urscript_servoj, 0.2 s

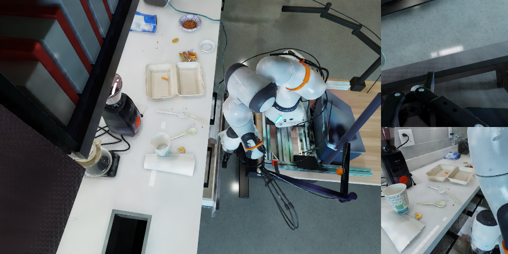R joints 33 55 9 -146 20 200 35, 249 208 -286, -2 -1 -100, 28 96 -1, 89. Camera 407 732 1114, 5 -45 -89, -100 -9 -1
servoj([0.5746, 0.9517, 0.1563, -2.5523, 0.3502, 3.4986, 0.6062])
rq_move(0)

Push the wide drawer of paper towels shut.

servoj([0.4821, 0.9631, 0.1920, -2.5475, 0.4273, 3.5492, 0.7319])
rq_move(1)
